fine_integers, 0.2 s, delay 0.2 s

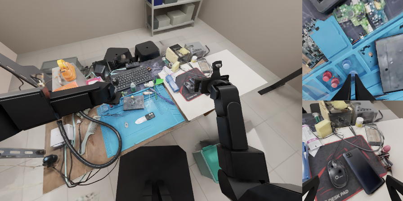R 555 -270 158, 84 -9 -54, 0 -99 16, 99. L 504 224 25, 8 -1 -100, -19 -98 -1, 5. Base. Camera 217 23 565, 48 -2 -87, -3 -100 0
55503,-27033,15779,26361,1076,14296,9915,50427,22386,2488,31222,-2966,1286,538,0,0,0

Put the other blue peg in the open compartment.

55525,-27014,15788,26353,1078,14311,9914,50350,22562,2104,31244,-2926,1295,1762,0,0,0
